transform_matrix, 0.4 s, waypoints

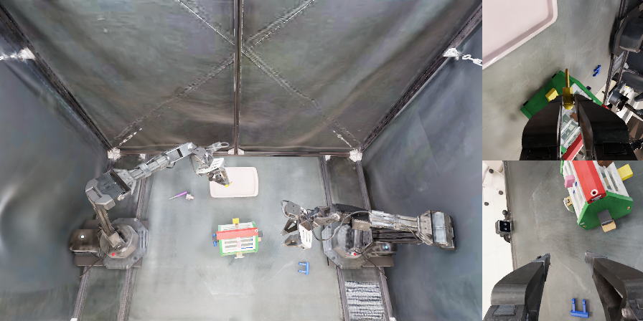R -18 -169 220, -24 66 -71, 89 -15 -44, 37. L 214 42 167, -33 -64 -69, -9 -71 70, 11. Camera -208 8 1243, 44 -2 -90, 0 -100 3
right matrix: 0.399 0.885 -0.238 -0.018 0.735 -0.153 0.661 -0.169 0.549 -0.439 -0.712 0.220; gripper: 0.037
left matrix: 0.938 -0.092 -0.334 0.214 -0.298 -0.706 -0.643 0.042 -0.177 0.702 -0.690 0.167; gripper: 0.011

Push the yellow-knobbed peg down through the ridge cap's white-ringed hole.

right matrix: 0.292 0.932 -0.213 -0.012 0.655 -0.032 0.755 -0.161 0.697 -0.360 -0.620 0.221; gripper: 0.038
left matrix: 0.895 0.075 -0.440 0.184 -0.239 -0.753 -0.613 0.006 -0.377 0.653 -0.656 0.188; gripper: 0.000
